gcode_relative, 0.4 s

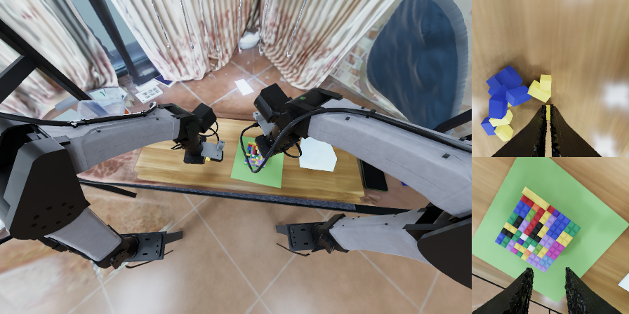R 278 -149 100, 15 5 -99, 34 -94 0, 32. L 294 98 15, 1 1 -100, -100 10 -1, 6. Camera 60 -23 555, 40 -4 -92, -5 -100 2

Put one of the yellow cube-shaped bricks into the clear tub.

T1 G91 G1 X0.0 Y0.0 Z0.0 A0.0 B0.0 C0.0 S33.0
T2 G91 G1 X0.7 Y1.9 Z34.7 A-0.1 B-0.1 C0.6 S3.0
